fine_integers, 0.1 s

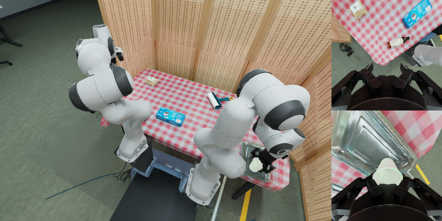R 199 -494 60, -20 18 -96, -67 -74 0, 66. L 203 523 339, -1 0 -100, -59 -81 1, 85. Camera -414 -214 1030, 57 32 -76, 48 -88 0
19864,-49381,6035,-28152,10806,3845,6649,20264,52295,33928,29785,-9763,-93,8495

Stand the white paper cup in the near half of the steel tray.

20057,-49321,5940,-28182,10723,3908,6600,20256,52305,33941,29796,-9756,-114,8499
